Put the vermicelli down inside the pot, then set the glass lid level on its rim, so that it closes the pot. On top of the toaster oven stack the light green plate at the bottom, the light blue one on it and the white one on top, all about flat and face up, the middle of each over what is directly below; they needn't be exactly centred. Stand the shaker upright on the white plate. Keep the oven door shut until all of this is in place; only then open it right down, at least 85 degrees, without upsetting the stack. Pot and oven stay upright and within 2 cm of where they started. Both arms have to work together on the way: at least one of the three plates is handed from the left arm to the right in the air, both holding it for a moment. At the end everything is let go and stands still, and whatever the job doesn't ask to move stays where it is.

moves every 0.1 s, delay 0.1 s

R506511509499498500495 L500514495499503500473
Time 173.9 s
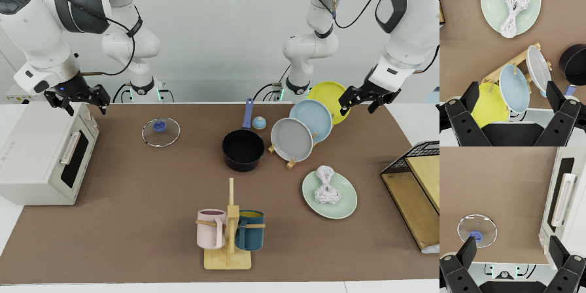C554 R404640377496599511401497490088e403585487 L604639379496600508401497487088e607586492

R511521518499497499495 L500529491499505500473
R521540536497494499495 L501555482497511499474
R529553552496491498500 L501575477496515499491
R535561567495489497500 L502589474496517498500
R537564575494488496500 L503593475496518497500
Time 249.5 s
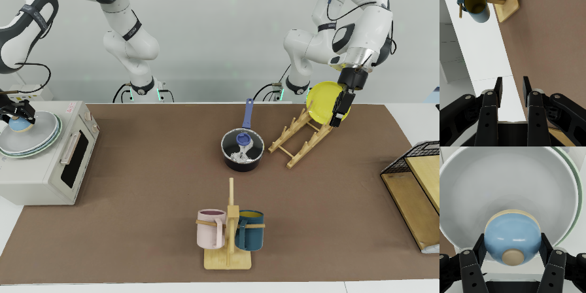C554 R340658385497598522400498492064e391588479 L591647374470567432527574561030e632590530

R506495490499497498490
R505498493500498498490
R504500497
R502501499
hold
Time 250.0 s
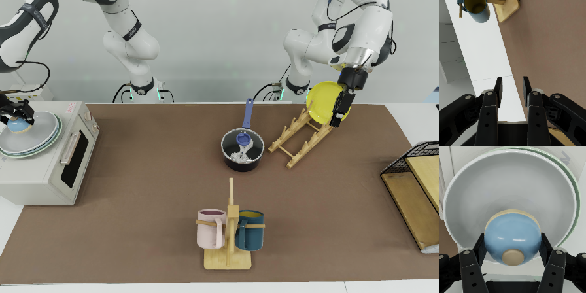C554 R341656382496598520401499489064e391589477 L591647374470567432527574561030e632590530

hold
R499499502
R500499502
hold
hold
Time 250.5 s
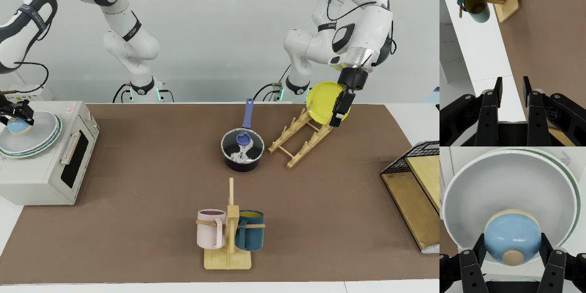C554 R341656382498598521401500489064e391589476 L591647374470567432527574561030e632590530

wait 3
R502503501
R502507501
R504514501
R505521500
R505526500
R505528498
R504526498
R503524498
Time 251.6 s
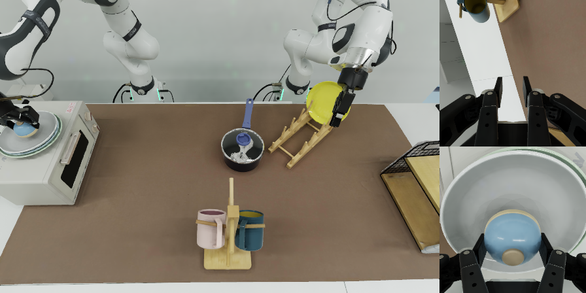C554 R343662382498597522401501488064e391589476 L591647374470567432527574561030e632590530

R502518498
R502514498
R502509498498502501521
R502508498498502501521
R499505499498502501521
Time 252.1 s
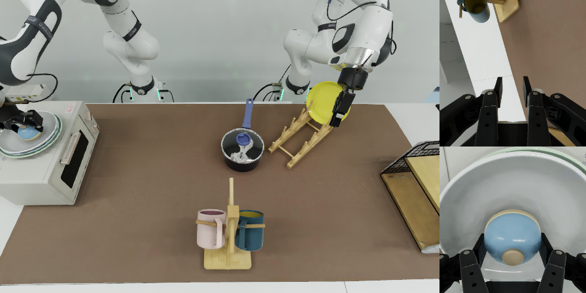C554 R343665382498597522401501487064e391589476 L591647374470567432527574561030e632590530

R497503499498502501516
R498495501
R498489501
R498477500
R499466500
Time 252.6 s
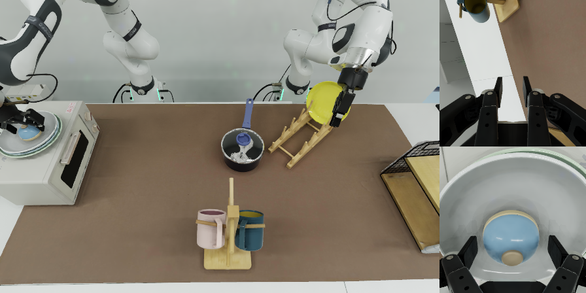C554 R343665382498598521401500488085e391589477 L591647374470567432527574561030e632590530

R503455501
R506448501
R530457495497501512460
R553469489493501522460
R571487488491501533460
